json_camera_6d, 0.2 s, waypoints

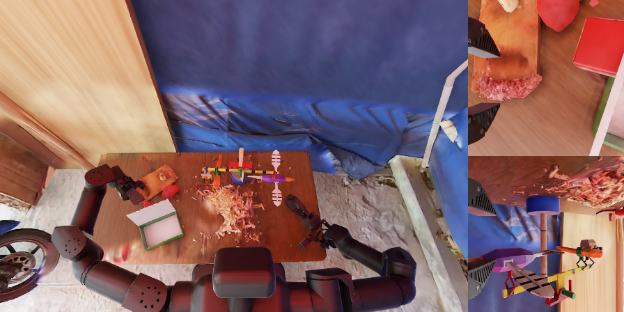R 264 206 1179, -66 -67 33, 0 -45 -89, 61. L -499 183 1226, -9 31 95, -76 59 -26, 63. Camera 1268, -1 -44 -90
{"right": {"position": [0.264, 0.206, 1.179], "rotation": [-0.750, 0.591, -0.298, 0.004, -0.447, -0.895], "gripper": 0.061}, "left": {"position": [-0.499, 0.183, 1.226], "rotation": [0.643, 0.744, -0.181, -0.761, 0.594, -0.262], "gripper": 0.063}}

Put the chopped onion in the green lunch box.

{"right": {"position": [0.264, 0.206, 1.179], "rotation": [-0.750, 0.591, -0.298, 0.002, -0.447, -0.894], "gripper": 0.062}, "left": {"position": [-0.506, 0.187, 1.231], "rotation": [0.657, 0.730, -0.188, -0.749, 0.602, -0.278], "gripper": 0.064}}
